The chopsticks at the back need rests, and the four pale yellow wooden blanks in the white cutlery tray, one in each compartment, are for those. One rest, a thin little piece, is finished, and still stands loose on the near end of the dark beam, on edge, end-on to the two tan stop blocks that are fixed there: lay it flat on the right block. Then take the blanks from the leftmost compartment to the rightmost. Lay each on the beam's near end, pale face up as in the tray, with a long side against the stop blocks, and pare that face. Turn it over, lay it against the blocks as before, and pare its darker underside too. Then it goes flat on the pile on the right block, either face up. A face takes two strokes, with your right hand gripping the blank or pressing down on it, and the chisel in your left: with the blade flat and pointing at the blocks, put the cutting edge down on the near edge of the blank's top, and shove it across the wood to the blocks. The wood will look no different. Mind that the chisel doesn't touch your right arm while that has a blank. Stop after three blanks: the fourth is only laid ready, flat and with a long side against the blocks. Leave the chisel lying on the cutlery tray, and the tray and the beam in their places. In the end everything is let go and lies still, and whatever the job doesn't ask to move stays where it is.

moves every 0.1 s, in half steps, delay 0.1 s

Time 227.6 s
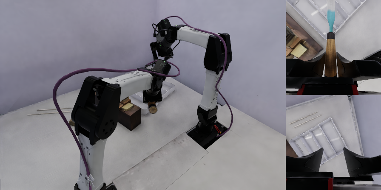C537 R526605483477574563594500535068 L510624404498575566600498506033

L533506710529552482490
L532498684530544484490
L532488663534536482490
L530474620534528482490
L531466590531522481490
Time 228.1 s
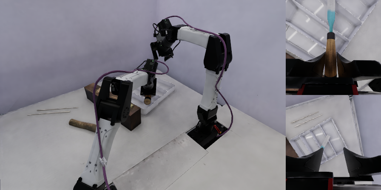C537 R526604483475574562593501537068 L509640439512574566599497486033

L528452566529516482490
L526444552526514482490
L525442546526512482490
L523440545525512483490
L523440545525510483490
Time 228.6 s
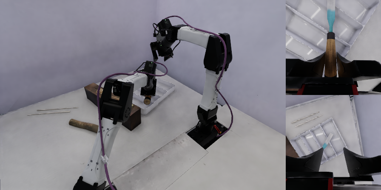C537 R526604483474574562593501537068 L510643443515573566598496482033

L521440544525510483490
L521440544525510483490
L521438544525510483490
L521440544525510483490
L519444538523508487490
L516456530519504489490
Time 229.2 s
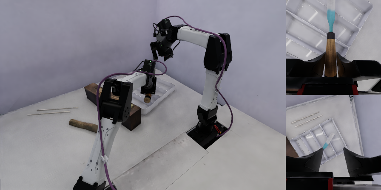C537 R526604483474574562593501537068 L511641446520570569598493479033

L515470519513502494490
L510482510509502496490
L505488504
L503494501
L501498497
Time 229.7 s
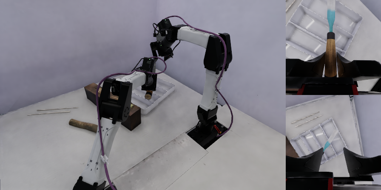C537 R526604483474574562593501537068 L513636449524564573597490477033

L500502493
L500502493
L500504493
L500502493
L498502494
L498502494
L497498495
L498496497
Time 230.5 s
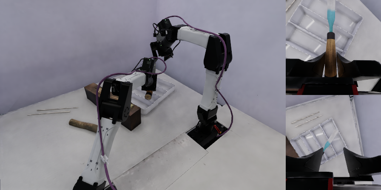C537 R526604483474574562593501537068 L513637449524564573597490477033

L499492498
L500490500
L500490500
L498500497494500502490
L496512491488500504490
L498518501485500503490
L503522515487500502490
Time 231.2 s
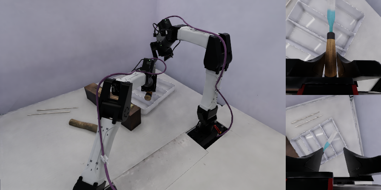C537 R526604483474574562593501537068 L512638448523566571597491477033

L506536523491500501490
L504570519491500501490
L497600502483500504490
L496604498483500504490
L496592498485500503529
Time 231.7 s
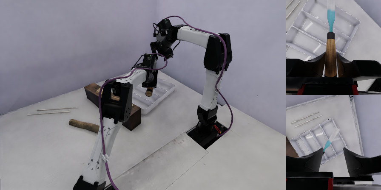C537 R526604483474574562593501537068 L514633451524564573597490477033

L496584498486500505529
L498572501489500502524
L497578495485500503500
L494582492483500504500
L492584488480500506500
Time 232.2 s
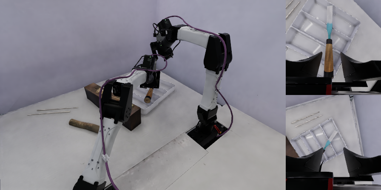C537 R526604483474574562593501537068 L514634452524563574597490477060

L491568484482500505500
L490548482482500505500
L490502482488498504500
L490458482494498502500
L500422478500498500500
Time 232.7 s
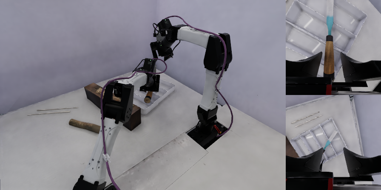C537 R526604483474574562593501537068 L513640451523568570597491477060

L508396470
L517388454
L523372445
L530368445508498497500
L535372449511498495500
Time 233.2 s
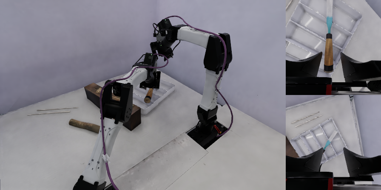C537 R526604483474574562593501537068 L514631447522569569597492477060

L525402463509498496500
L512430475507496495500
L500454483502494496500
L498462487501494497500
L498462487
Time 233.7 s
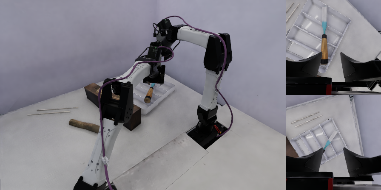C537 R526604483474574562593501537068 L518621443524566571597492475060

L499462488
L499462488
L499466488
L500466490
L502466492
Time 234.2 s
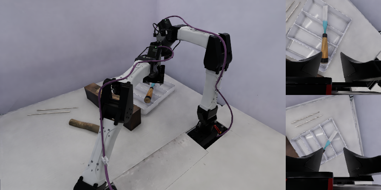C537 R526604483474574562593501537068 L518621443523567571597491477060

L504470495
L504478495
L503492498
L503506501
L501514502
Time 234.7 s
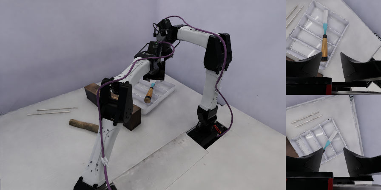C537 R526604483474574562593501537068 L518615442523565573597490478060

L499514503
L499514503
L499514503
L499514503
L499514503
L499514503
L499512503
L499512503
L499512503
L501512502
L501512502
L501512502
L501510502
L500506500
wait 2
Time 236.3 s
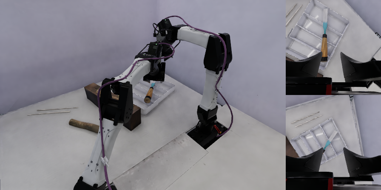C537 R526604483474574562593501537068 L518617442523566572597491478060

hold
hold
hold
hold
hold
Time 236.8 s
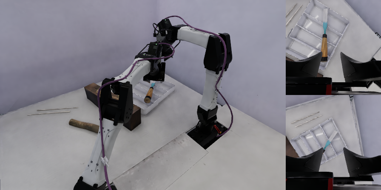C537 R526604483474574562593501537068 L518617442523566572597491478060

done
